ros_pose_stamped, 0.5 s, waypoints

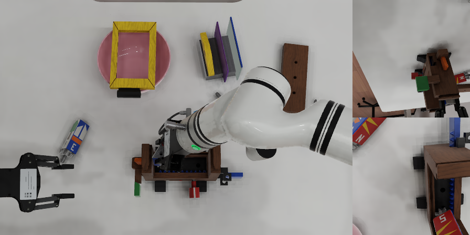R 330 31 130, -1 38 -93, -100 2 1, 28. L 265 185 206, 9 -88 -46, 99 5 11, 39. Camera 165 5 950, 27 0 -96, 0 -100 0
right_pose: {position: {x: 0.3295, y: 0.0308, z: 0.1301}, orientation: {x: -0.686, y: 0.701, z: 0.140, w: 0.132}}
right_gripper: {position: 0.0279}
left_pose: {position: {x: 0.2650, y: 0.1849, z: 0.2058}, orientation: {x: 0.611, y: 0.599, z: -0.324, w: 0.404}}
left_gripper: {position: 0.0386}

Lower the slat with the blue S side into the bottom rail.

right_pose: {position: {x: 0.3275, y: 0.0308, z: 0.1301}, orientation: {x: -0.687, y: 0.701, z: 0.141, w: 0.131}}
right_gripper: {position: 0.0000}
left_pose: {position: {x: 0.2649, y: 0.1846, z: 0.2058}, orientation: {x: 0.611, y: 0.599, z: -0.325, w: 0.403}}
left_gripper: {position: 0.0396}
